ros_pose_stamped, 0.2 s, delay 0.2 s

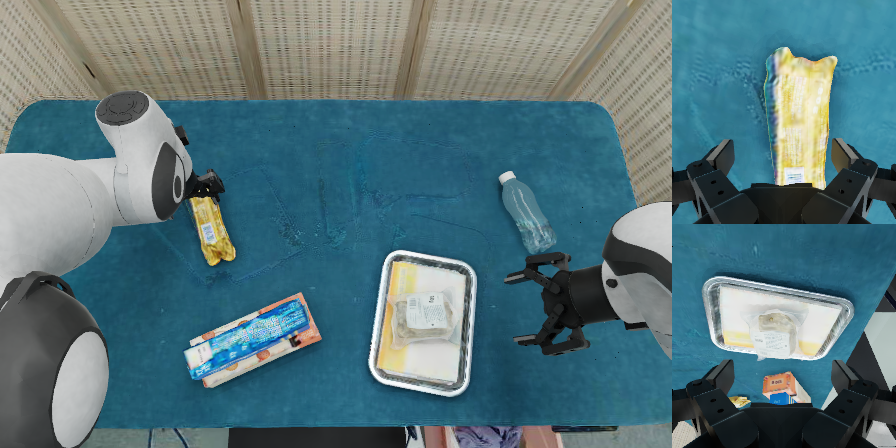R 376 -289 175, -4 57 -82, -100 -7 0, 85. L 575 293 52, -1 0 -100, 40 -92 0, 85. Camera 225 -7 880, 37 1 -93, 5 -100 1
right_pose: {position: {x: 0.3757, y: -0.2886, z: 0.1747}, orientation: {x: -0.697, y: 0.651, z: 0.220, w: 0.204}}
right_gripper: {position: 0.0849}
left_pose: {position: {x: 0.5752, y: 0.2930, z: 0.0524}, orientation: {x: -0.979, y: -0.203, z: 0.002, w: 0.001}}
left_gripper: {position: 0.0848}

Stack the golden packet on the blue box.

right_pose: {position: {x: 0.3756, y: -0.2885, z: 0.1748}, orientation: {x: -0.697, y: 0.651, z: 0.220, w: 0.204}}
right_gripper: {position: 0.0850}
left_pose: {position: {x: 0.5578, y: 0.2749, z: 0.0608}, orientation: {x: -0.978, y: -0.207, z: -0.002, w: 0.001}}
left_gripper: {position: 0.0850}
